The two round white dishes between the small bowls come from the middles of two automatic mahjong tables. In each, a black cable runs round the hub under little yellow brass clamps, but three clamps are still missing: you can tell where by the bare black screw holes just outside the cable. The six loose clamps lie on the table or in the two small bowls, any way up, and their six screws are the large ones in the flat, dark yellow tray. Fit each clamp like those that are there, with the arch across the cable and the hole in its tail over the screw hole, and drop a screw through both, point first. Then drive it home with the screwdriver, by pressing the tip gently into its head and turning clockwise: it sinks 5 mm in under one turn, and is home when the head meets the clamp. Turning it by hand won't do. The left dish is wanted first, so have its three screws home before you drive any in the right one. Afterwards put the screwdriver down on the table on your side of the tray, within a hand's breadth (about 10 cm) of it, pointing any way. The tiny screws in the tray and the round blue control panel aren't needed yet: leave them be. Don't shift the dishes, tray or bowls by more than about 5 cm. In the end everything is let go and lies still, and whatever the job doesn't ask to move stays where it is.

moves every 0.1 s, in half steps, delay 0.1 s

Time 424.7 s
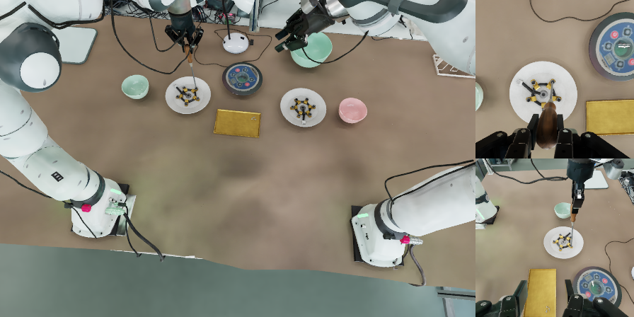C567 R532660417429571505507500600049e627591306 L455695444501600498597499476024e391598348

L502504511502648501490
L503504510502646501490
L503504510502646501490
L503504508502646501490
L502504507502646501490
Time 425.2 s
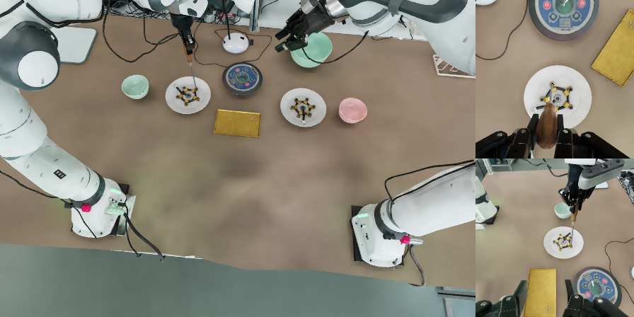C567 R532660417429571505507500600049e627591306 L455695445500600499536499407024e390598349

L500506506502646501490
L497506507502646501490
L495506507502648501490
L493506508504648501490
L492506510504648501490
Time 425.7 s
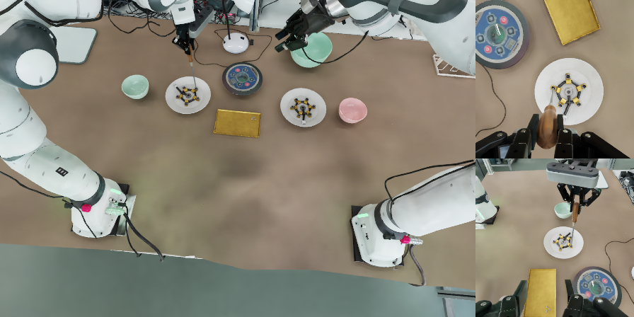C567 R532660417429571505507500600049e627591306 L457696444501600498443499418024e389598349

L490506509504646501490
L492506510504646501490
L495506509504646501490
L496506509504646501490
L499506508504602501490
